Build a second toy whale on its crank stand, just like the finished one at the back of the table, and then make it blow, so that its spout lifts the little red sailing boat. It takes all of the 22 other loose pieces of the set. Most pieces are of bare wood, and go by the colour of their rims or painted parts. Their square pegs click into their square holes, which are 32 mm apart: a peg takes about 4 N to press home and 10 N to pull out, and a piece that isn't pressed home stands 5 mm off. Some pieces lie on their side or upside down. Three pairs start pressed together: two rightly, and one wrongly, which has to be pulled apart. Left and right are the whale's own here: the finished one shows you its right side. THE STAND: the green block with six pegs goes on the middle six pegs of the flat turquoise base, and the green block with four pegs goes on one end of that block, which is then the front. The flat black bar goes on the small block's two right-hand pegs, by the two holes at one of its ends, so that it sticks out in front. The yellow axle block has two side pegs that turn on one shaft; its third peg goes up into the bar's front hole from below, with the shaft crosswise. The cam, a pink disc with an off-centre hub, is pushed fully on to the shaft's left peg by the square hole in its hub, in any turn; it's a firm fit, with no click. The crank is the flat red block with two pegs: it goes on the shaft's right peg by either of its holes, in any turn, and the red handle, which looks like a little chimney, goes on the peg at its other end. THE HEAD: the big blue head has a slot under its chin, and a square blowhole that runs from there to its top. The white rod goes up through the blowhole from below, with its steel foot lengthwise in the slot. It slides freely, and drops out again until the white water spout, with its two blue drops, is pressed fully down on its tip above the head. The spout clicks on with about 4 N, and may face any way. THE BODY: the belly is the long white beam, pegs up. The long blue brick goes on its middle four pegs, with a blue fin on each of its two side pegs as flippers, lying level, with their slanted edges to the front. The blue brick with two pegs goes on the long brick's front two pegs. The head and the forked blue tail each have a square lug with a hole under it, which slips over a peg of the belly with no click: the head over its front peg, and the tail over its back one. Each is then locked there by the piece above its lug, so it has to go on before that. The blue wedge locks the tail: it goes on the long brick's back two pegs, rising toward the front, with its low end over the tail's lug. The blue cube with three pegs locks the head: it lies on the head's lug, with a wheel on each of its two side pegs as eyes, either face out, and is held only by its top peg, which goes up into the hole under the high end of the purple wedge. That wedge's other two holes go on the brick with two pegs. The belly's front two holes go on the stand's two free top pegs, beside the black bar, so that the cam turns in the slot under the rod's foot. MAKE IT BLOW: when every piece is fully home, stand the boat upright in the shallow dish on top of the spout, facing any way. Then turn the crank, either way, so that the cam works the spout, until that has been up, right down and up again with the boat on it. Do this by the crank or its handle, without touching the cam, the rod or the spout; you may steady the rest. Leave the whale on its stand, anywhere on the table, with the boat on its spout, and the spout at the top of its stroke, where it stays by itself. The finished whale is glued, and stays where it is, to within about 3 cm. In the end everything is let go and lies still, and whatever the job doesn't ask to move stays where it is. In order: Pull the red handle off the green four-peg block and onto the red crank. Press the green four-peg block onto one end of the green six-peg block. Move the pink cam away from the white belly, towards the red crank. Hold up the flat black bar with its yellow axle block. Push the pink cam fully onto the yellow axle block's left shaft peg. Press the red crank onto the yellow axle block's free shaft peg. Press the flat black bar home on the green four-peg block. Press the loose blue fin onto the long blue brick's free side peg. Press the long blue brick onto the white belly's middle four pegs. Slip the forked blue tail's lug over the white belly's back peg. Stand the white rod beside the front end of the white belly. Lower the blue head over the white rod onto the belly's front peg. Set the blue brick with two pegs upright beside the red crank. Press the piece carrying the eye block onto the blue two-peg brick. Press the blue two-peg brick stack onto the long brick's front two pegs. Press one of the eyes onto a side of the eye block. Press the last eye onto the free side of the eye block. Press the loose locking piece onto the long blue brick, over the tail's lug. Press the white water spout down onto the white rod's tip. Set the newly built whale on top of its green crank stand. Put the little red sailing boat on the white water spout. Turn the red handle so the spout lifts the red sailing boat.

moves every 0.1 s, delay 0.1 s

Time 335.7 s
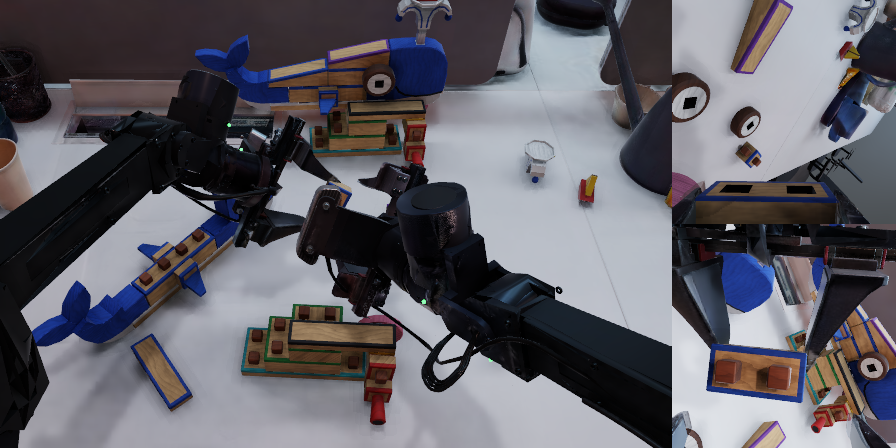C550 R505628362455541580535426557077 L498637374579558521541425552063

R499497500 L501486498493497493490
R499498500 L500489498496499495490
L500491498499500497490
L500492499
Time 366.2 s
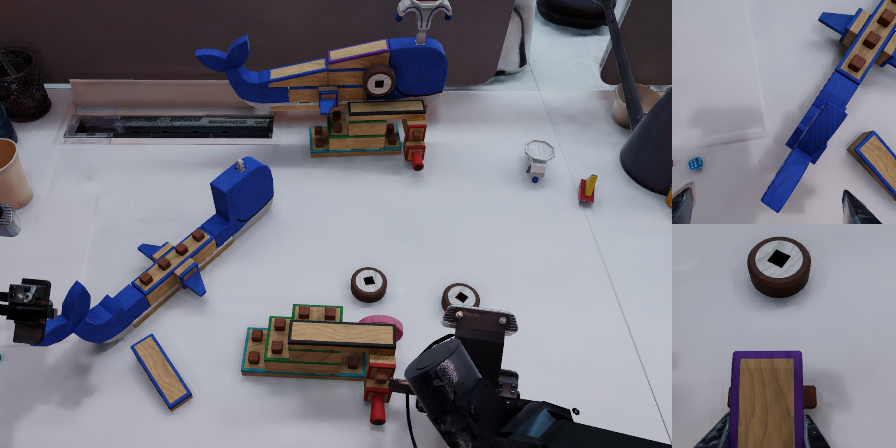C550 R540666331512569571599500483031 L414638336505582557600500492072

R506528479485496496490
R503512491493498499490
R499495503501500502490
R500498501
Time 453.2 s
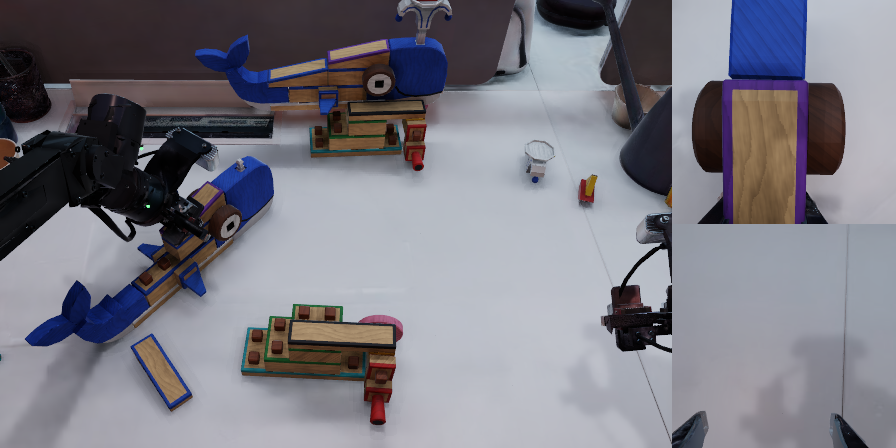C550 R585638336494582557600501510060 L451656381531585542579501439031

L497514494496500501490
L495528488492499503490
L496528487491499503490
L494536482488499504490
L491545475483498505490
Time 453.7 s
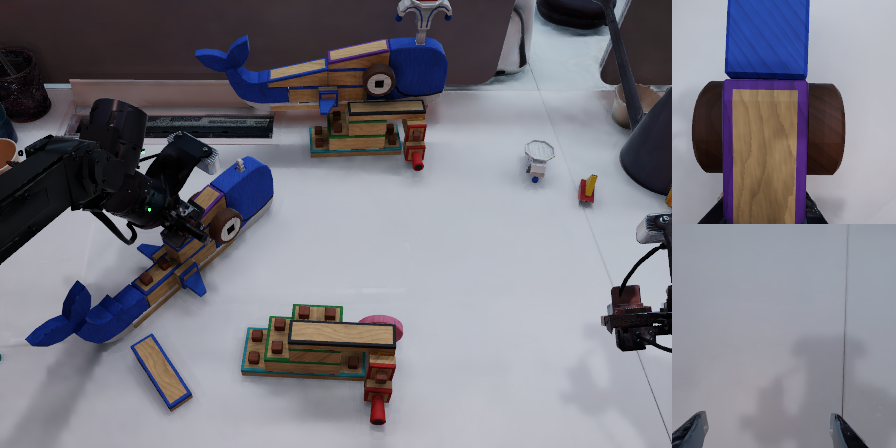C550 R585638336494582557600501510060 L451657381532585542579500439031

L491543476484498506490
L491541476485498506490
L491540477485498506490
L494528483490499505490
L496516489494499503490
L498506495497500502490
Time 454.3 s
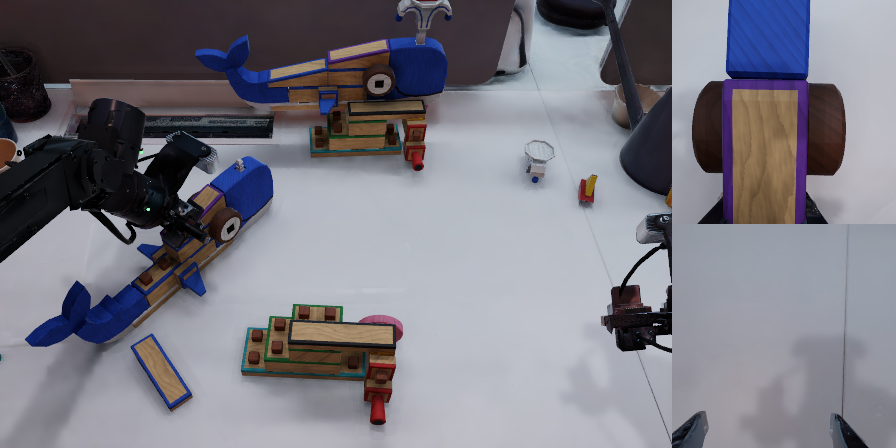C550 R585638336494582557600501510060 L451657382532585542579500439031

L501496501501500501490
L501498500
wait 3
L500500499500500501514
L500500499500500500509
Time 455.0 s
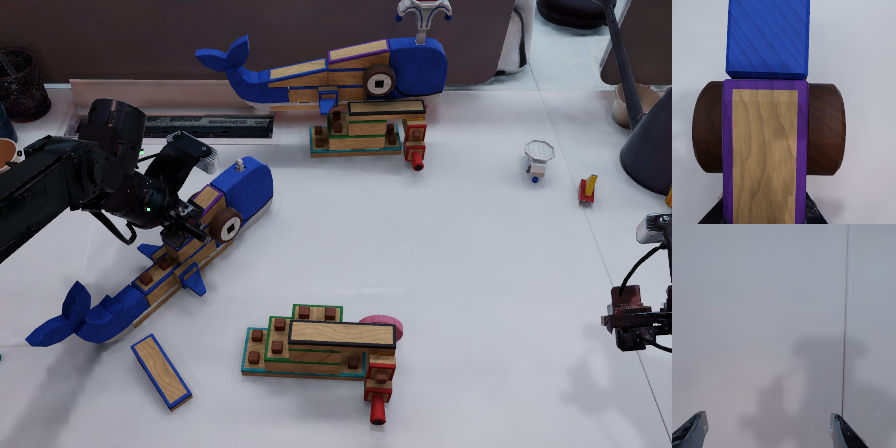C550 R585638336494582557600501510060 L451657382531585542580501440033

L501500499499500499506
L501500498
L501500498
L501500498
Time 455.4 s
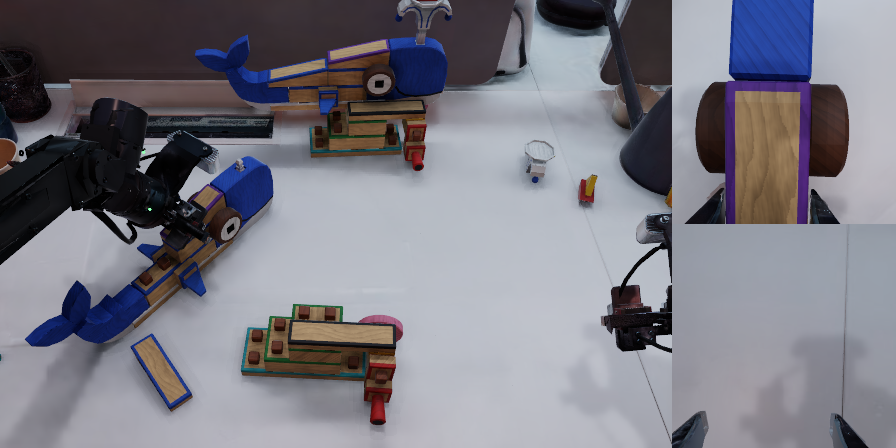C550 R585638336494582557600501510060 L451657382530585542580501440040

L496491494
L492482490
L491479483501494499506
L491481477501487499506
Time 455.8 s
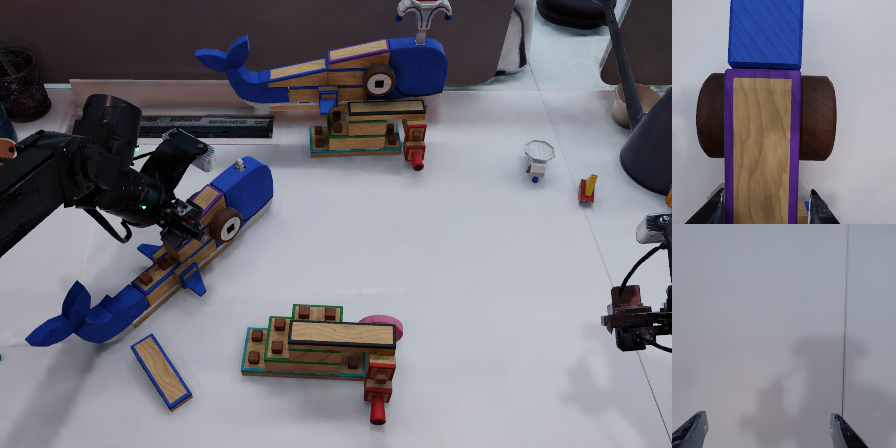C550 R585638336494582557600501510060 L449652378531585543581500441042

L492489475500481500500
L494492475500479500500
L494495474500478500500
L494497474501478500500
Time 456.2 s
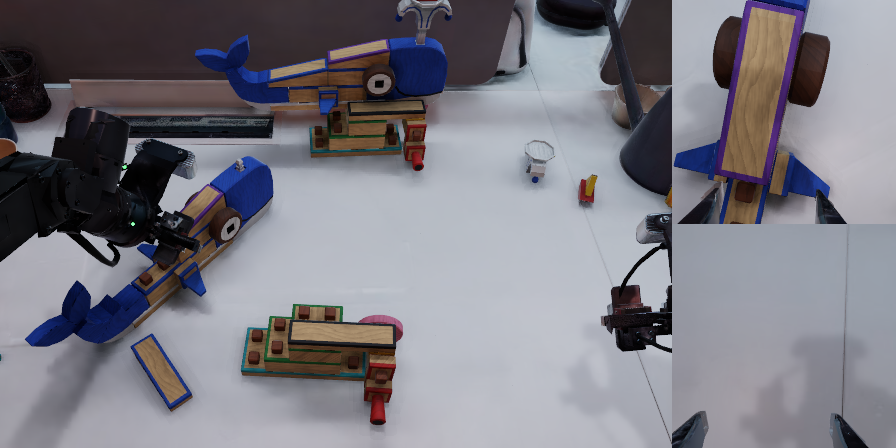C550 R585638336494582557600501510060 L447649367520586547592499462045

L494498475501478500500
L494499475501477499500
L494500474501477500500
L494500473500477500500
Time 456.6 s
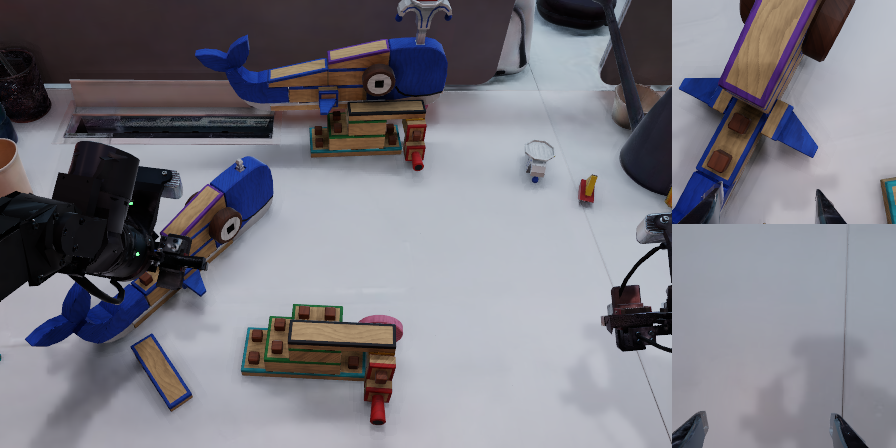C550 R585638336494582557600501510060 L446649356507586551599499487045

L494501473500477500500
L493502472500476500500
L493505471500476500500
L494506471500477501500
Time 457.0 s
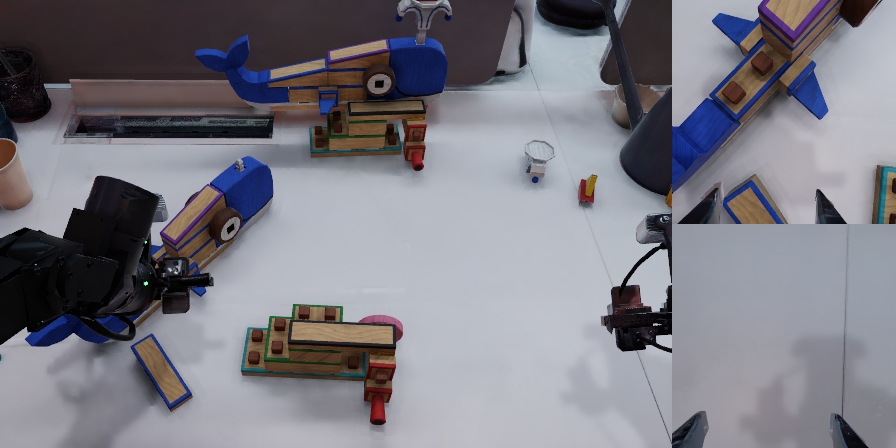C550 R585638336494582557600501510060 L445650345494586551599498514045

L495510472499477501500
L497512473499476501500
L499518477499476501500
L500520482500477501500
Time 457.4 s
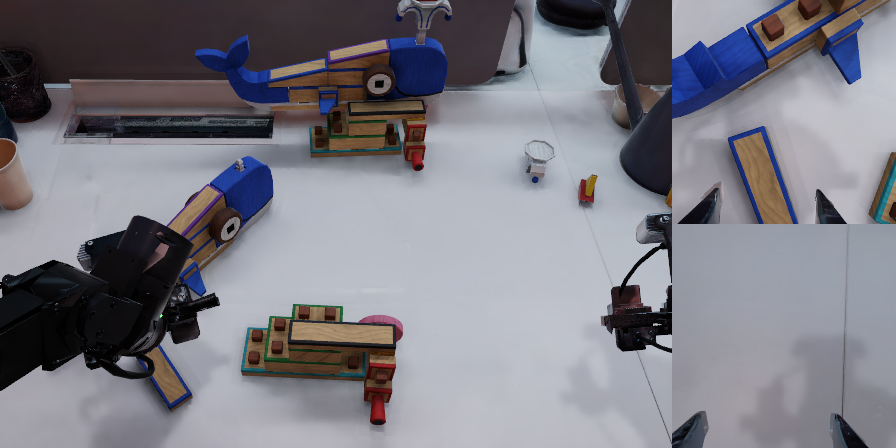C550 R585638336494582557600501510060 L446654335482587546592498540045

L498516490500484502500
L496514494500486503500
L496514497501487503500
L496515497500488503500
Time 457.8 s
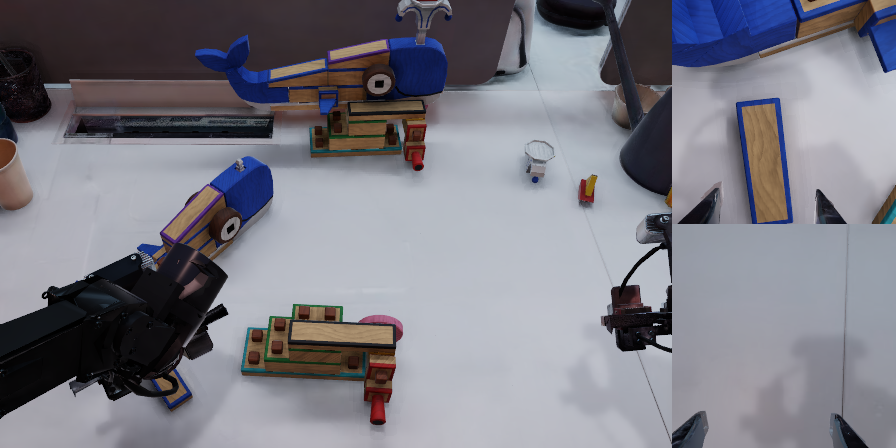C550 R585638336494582557600501510060 L447660332474587541583498556045

L496511498501490502500
L495506499501494503500
L495505501501497503500
L494506502500498503500
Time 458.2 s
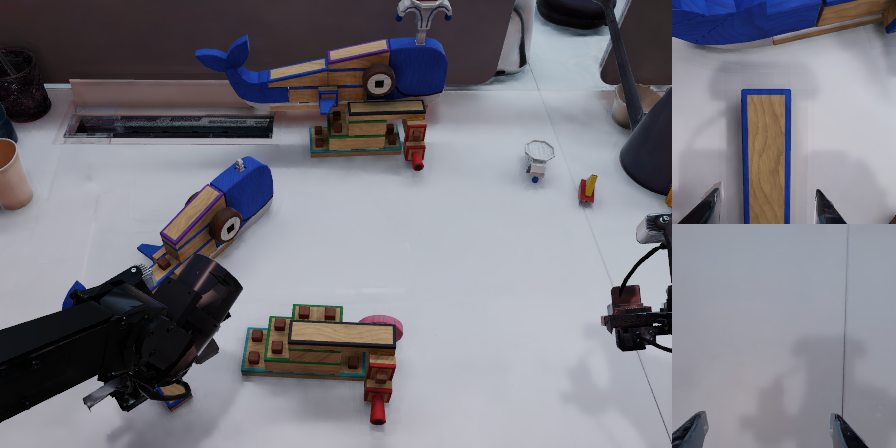C550 R585638336494582557600501510060 L448663332471587539578498562045

L493507503500499503500
L493508503500499503500
L493508503500499503500
L494506502500500503500
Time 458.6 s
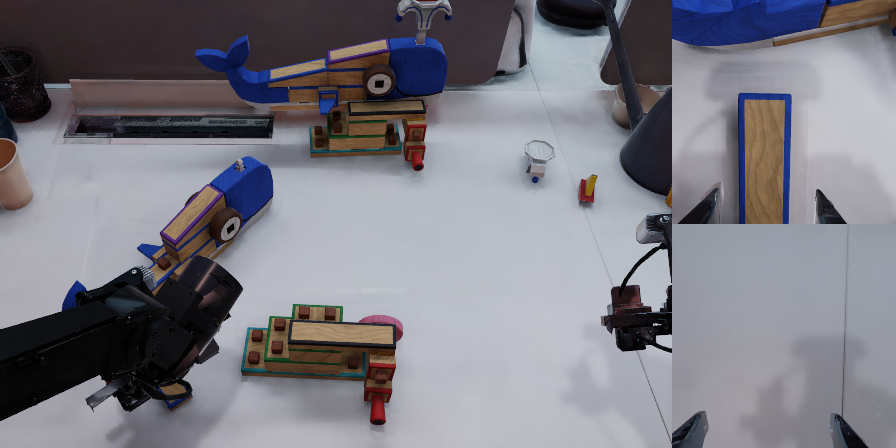C550 R585638336494582557600501510060 L447665333470587539577498563045

L495503500
L496502500
L496501499
L495501499
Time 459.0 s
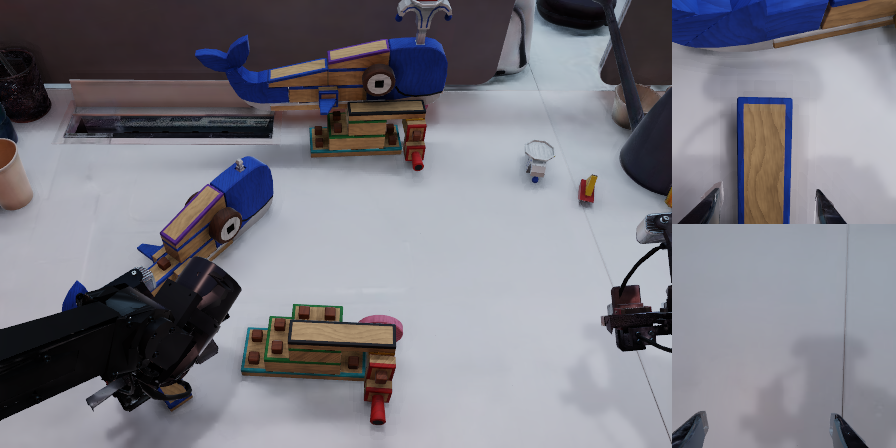C550 R585638336494582557600501510060 L447666333470587539578498563045

L495501499
L496501500
L497500500
hold
hold
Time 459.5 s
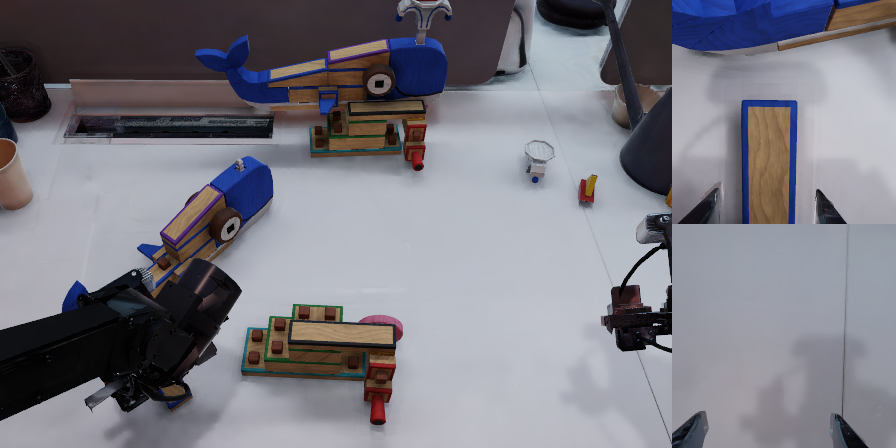C550 R585638336494582557600501510060 L446666333469586539578500563045

hold
hold
L496509504
L493517508
L493519510
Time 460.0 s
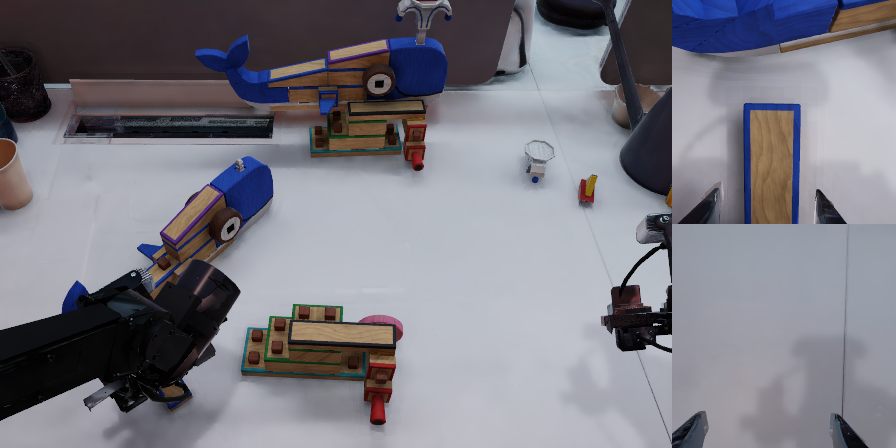C550 R585638336494582557600501510060 L444669334467586538577501563045

L497516510
L499512508
L500510506
L501507504
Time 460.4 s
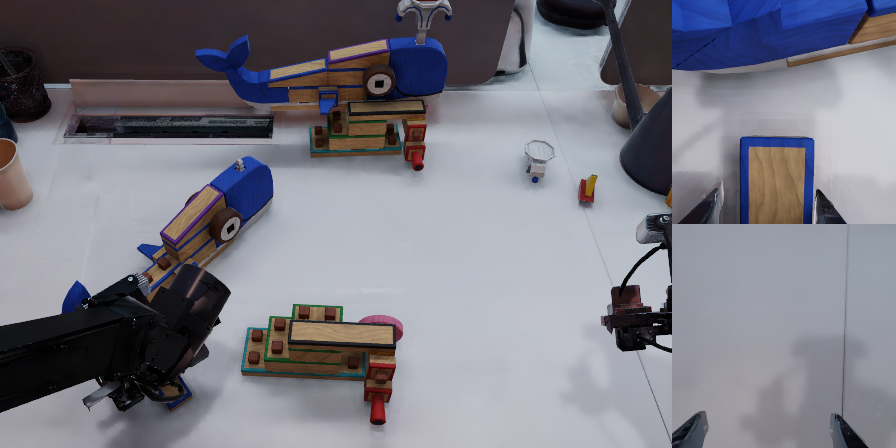C550 R585638336494582557600501510060 L441674337467586539577501563045

L503505503
L503503502500500498473
L503502501500500498473
L503501501500500498484
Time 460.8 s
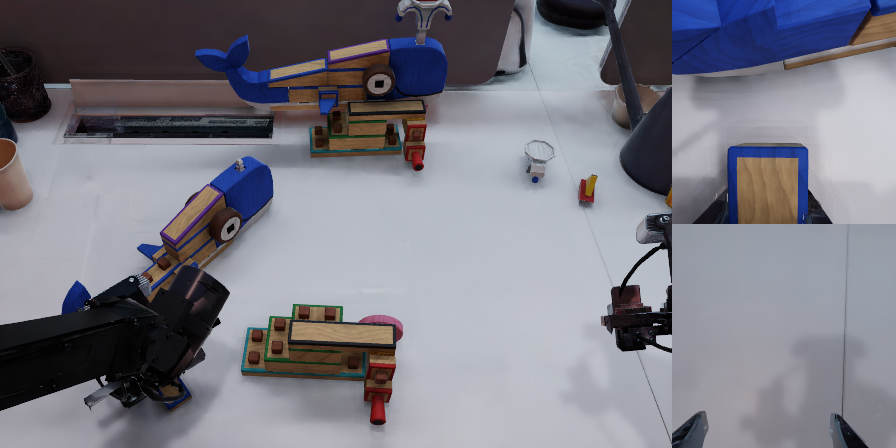C550 R585638336494582557600501510060 L441675337467586539577501563031

L503501501500500498488
L504501501500500498488
L503501501500500498488
L503489500
L503478500
L500466500501506500490
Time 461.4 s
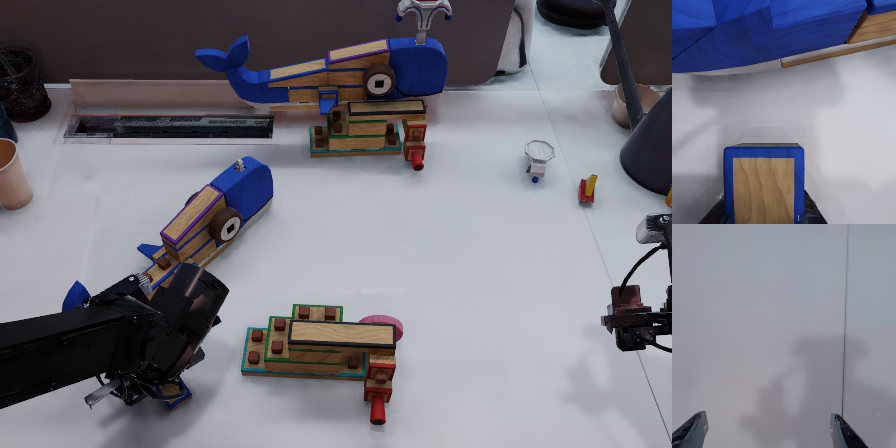C550 R585638336494582557600501510060 L442672337469587538577500563031

L498460501501513501490
L498469500500513502490
L498469501500514502490
L499466500499516502490
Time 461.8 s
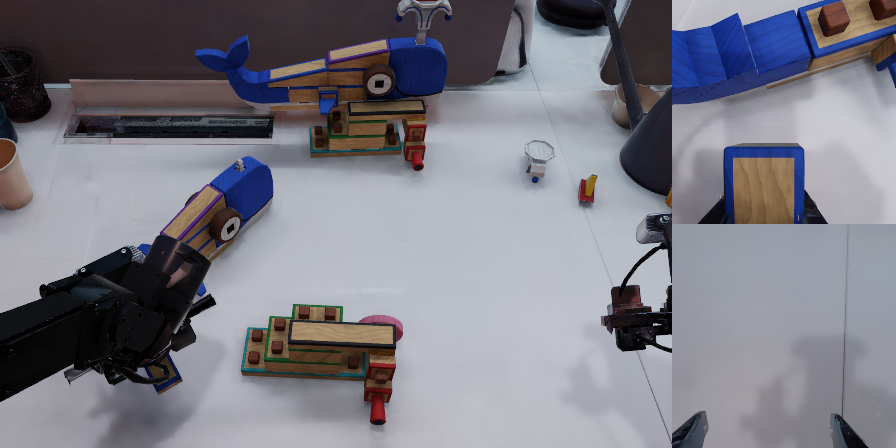C550 R585638336494582557600501510060 L442661338475587543586499552031

L500469501500514501490
L499468502500515502490
L499466500499517502490
L499468501500514502490
